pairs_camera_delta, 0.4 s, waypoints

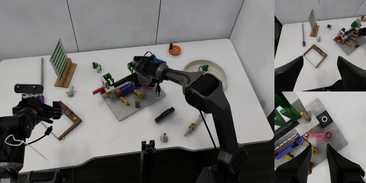R 32 -33 1187, 1 25 97, 100 3 -2, 31. L -291 44 873, 3 -20 98, 100 2 -2, 73. Camera 1039, 0 -57 -82

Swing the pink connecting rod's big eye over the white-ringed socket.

R: position x=+2 y=+4 z=+27 rotation rx=+0.0 ry=+0.2 rz=+1.0 grip=+1 | L: position x=+0 y=+0 z=+0 rotation rx=-0.1 ry=+0.0 rz=-0.1 grip=-1
